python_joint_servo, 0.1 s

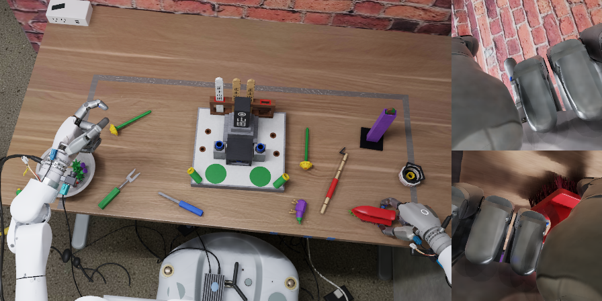R joints -83 -46 26 -76 -26 46 25, 379 -431 10, 6 50 -86, -99 14 1, 40, tips -27 -139 241, -25 -189 241, -2 -142 143, 18 -144 136, 36 -150 126. L joints 82 27 -29 -115 -40 7 -30, 482 332 321, 37 -91 17, 89 29 -35, 35, tips -48 141 232, -46 183 233, -14 143 136, 7 145 130, 26 151 122. Camera -9 -10 1352, 38 4 -92, 10 -100 0
right.servo_j([-1.453, -0.795, 0.458, -1.322, -0.458, 0.804, 0.433])
right.gripper.move(0.040)
right.move_thumb(-0.027, -0.139, 0.241)
right.move_index(-0.025, -0.189, 0.241)
right.move_middle(-0.002, -0.142, 0.143)
right.move_ring(0.018, -0.144, 0.136)
right.move_little(0.036, -0.150, 0.126)
left.servo_j([1.431, 0.470, -0.508, -2.005, -0.694, 0.117, -0.522])
left.gripper.move(0.035)
left.move_thumb(-0.048, 0.141, 0.232)
left.move_index(-0.046, 0.183, 0.233)
left.move_middle(-0.014, 0.143, 0.136)
left.move_ring(0.007, 0.145, 0.130)
left.move_little(0.026, 0.151, 0.122)

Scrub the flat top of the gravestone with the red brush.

right.servo_j([-1.445, -0.797, 0.456, -1.316, -0.463, 0.805, 0.429])
right.gripper.move(0.027)
left.gripper.move(0.036)
left.move_index(-0.046, 0.183, 0.232)
left.move_little(0.026, 0.152, 0.122)
